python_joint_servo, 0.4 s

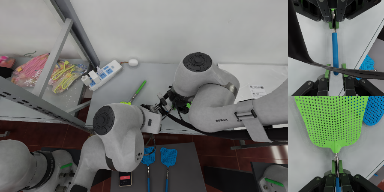R joints 45 20 9 -132 -8 152 118, 299 -48 37, 1 -1 -100, -82 -58 0, 9. L joints 20 -75 -104 -150 -121 129 59, 234 43 51, 28 -41 -87, -82 -58 0, 27. Camera 66 71 654, 42 6 -91, 7 -100 -3
right.servo_j([0.789, 0.350, 0.161, -2.309, -0.146, 2.644, 2.059])
right.gripper.move(0.009)
left.servo_j([0.357, -1.313, -1.813, -2.613, -2.109, 2.249, 1.036])
left.gripper.move(0.027)

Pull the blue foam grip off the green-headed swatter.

right.gripper.move(0.000)
left.servo_j([0.393, -1.338, -1.852, -2.578, -2.149, 2.256, 1.049])
